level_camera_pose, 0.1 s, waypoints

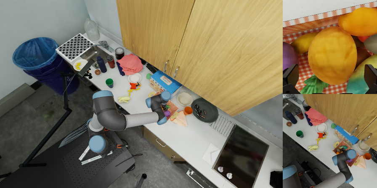R 193 1164 472, 2 99 12, -52 -9 85, 85. Camera 1272, 0 89 46, 100 0 0
R548791368502599512448491585085

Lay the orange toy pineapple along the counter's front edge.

R548800369502599510448492585085
